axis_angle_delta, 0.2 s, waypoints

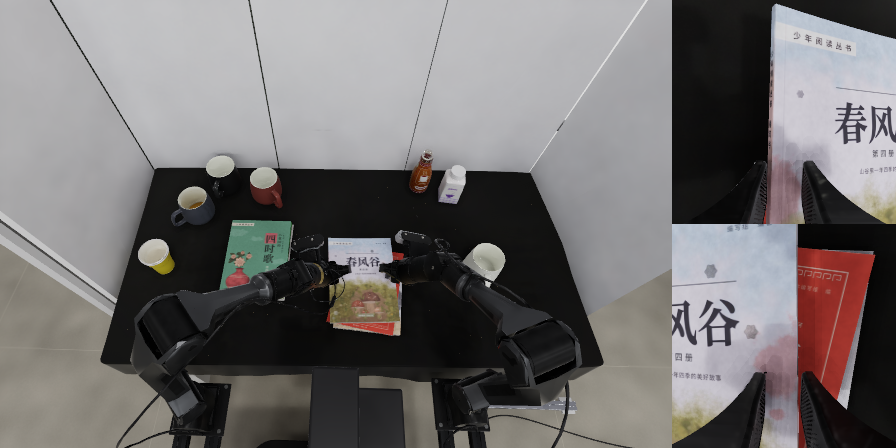R 286 -160 66, 32 33 -89, -1 -94 -35, 19. L 286 -1 74, 42 -33 -85, 2 -93 37, 20. Camera -117 3 970, 52 -2 -85, -2 -100 1

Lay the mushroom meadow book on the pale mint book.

right position: 1.3 4.5 2.8; rotation: 0.82 -0.55 -0.17 3.7; gripper: 1.8
left position: 1.3 1.4 3.5; rotation: -0.79 -0.59 -0.18 5.2; gripper: 1.9
